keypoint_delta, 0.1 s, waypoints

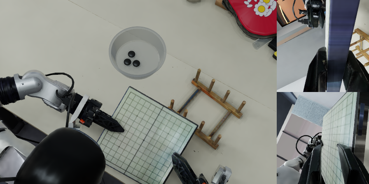R 87 904 216, -52 -27 81, 21 88 43, 22. L -44 897 285, 86 27 -42, -6 89 45, 15. Camera 1076, 0 92 39, 100 0 0

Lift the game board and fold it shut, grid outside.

R498512508496496496504517505 L500500500501487493499514507
